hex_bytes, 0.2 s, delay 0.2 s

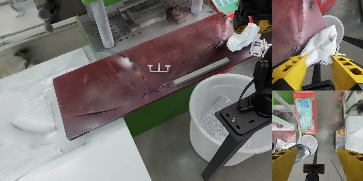R 546 131 673, -22 87 44, 90 1 43, 94. L 298 403 489, -1 99 11, 100 2 -10, 48. Camera 520, -9 81 58, 99 11 0

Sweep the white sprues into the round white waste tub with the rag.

8008008008008008000008398186A3801810800EDE
